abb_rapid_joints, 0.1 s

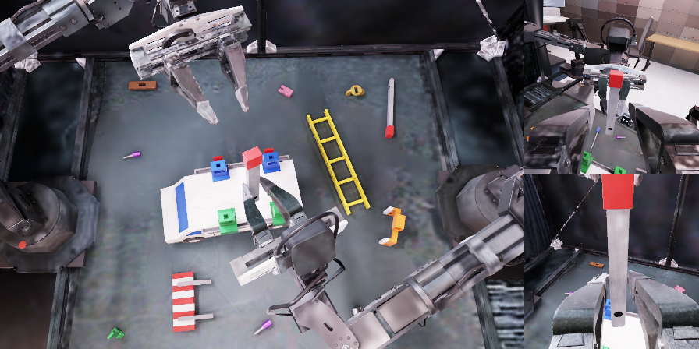R joints 30 21 -12 -86 94 102, -33 29 331, 90 42 -7, 42 -91 -4, 16. L joints 38 6 -8 -81 100 83, 46 59 409, -88 -45 -17, -47 87 13, 37. Camera -188 29 822, 34 -2 -94, -3 -100 1
T_ROB_R: MoveAbsJ [29.5,21.2,-12.2,-86.0,93.9,102.3], vmax, fine, tool0;
T_ROB_R: g_MoveTo 15.7;
T_ROB_L: MoveAbsJ [38.0,6.3,-7.5,-80.6,99.6,82.7], vmax, fine, tool0;
T_ROB_L: g_MoveTo 37.2;

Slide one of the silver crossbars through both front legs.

T_ROB_R: g_MoveTo 0.0;
T_ROB_L: MoveAbsJ [36.4,6.5,-9.3,-80.9,99.8,83.6], vmax, fine, tool0;
T_ROB_L: g_MoveTo 38.2;
